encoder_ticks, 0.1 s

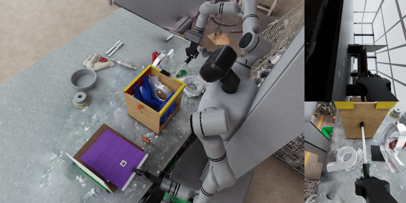R joints 35 48 -127 -76 -69 -75 98, 310 -344 141, 1 26 -97, 100 -4 0, 6. L joints 36 -124 69 37 28 85 -121, 190 412 85, 98 18 0, 0 0 100, 19. Camera -27 595 1090, 31 -46 -83, -83 -56 0
2441,2594,601,1181,1261,1199,3161,6,2461,634,2828,2473,2366,3020,676,19

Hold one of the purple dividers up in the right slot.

2441,2594,601,1181,1261,1199,3161,6,2459,634,2825,2482,2365,3008,677,0
